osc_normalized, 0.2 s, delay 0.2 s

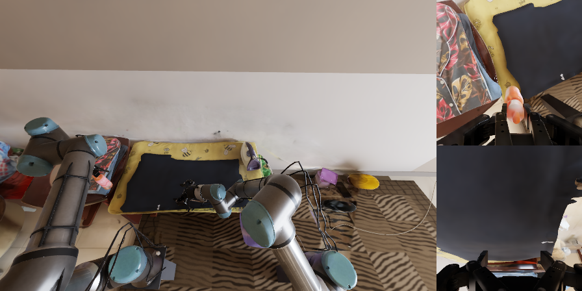R 354 301 124, 21 81 -55, -97 25 0, 87. L 337 653 361, 0 0 -100, -37 -93 0, 30. Camera -49 54 1049, 64 1 -77, 2 -100 0

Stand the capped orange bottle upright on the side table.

[0.000, 0.000, 0.000, 0.000, 0.000, 0.000, -1.00, -0.002, 0.072, 0.009, 0.000, 0.000, 0.052, 1.00]
